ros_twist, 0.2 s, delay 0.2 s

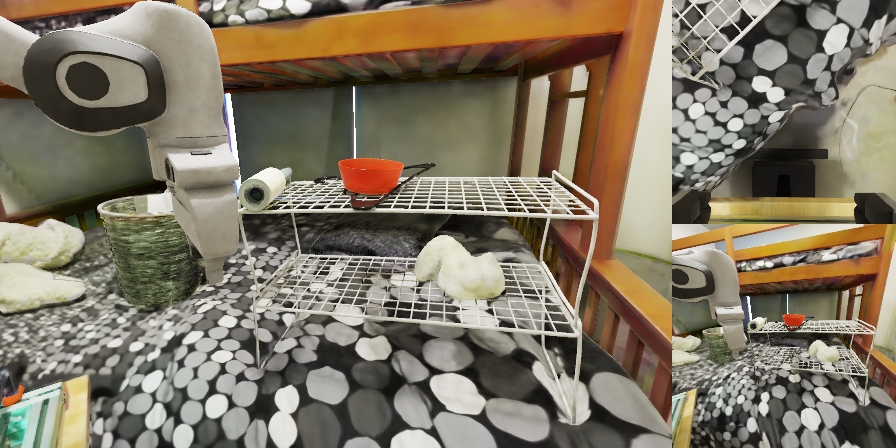R 326 4 316, -3 0 -100, 0 -100 0, 78. Camera 251 -450 491, 50 82 -30, 85 -53 -4

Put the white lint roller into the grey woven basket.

twist: {linear: {x: 0.059, y: 0.053, z: 0.059}, angular: {x: 0.38, y: -0.83, z: 0.54}}
gripper: {position: 0.078}
